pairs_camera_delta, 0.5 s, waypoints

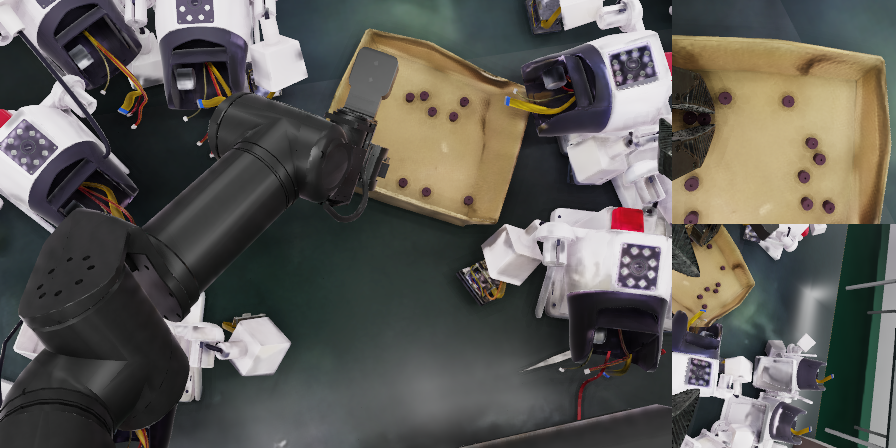R 334 -123 682, -35 -59 73, 90 -43 8, 95. L 39 -93 1021, 15 -10 98, 93 34 -11, 11. Camera 996, 0 -22 -98

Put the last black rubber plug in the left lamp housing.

L: position x=-35 y=+5 z=-79 rotation rx=+0.2 ry=+0.3 rz=+2.1 grip=-4
